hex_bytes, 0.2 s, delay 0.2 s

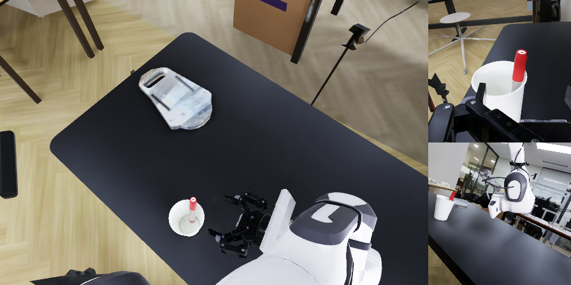R 5 699 161, -88 29 38, 44 15 89, 89. Camera 838, 0 89 45, 100 0 0

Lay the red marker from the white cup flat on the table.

8008008007FC805805000
